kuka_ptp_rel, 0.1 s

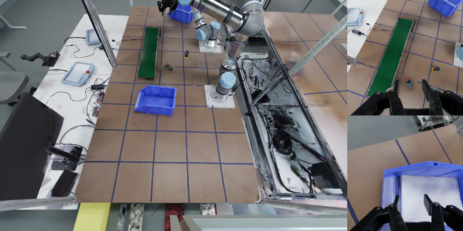R joints 33 -42 55 -97 -118 58, 418 -1014 121, -46 -16 -87, -83 44 35, 53. L joints -103 -92 -71 -92 68 58, 488 27 504, 14 -42 -90, -95 -31 0, 50. Camera 446 1133 1019, -3 -48 -88, -100 -1 4

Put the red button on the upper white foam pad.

R: PTP_REL {A1 -0.07, A2 -0.52, A3 0.07, A4 -0.07, A5 0.29, A6 -0.09}
R: GRIP(53.5)
L: GRIP(50.9)
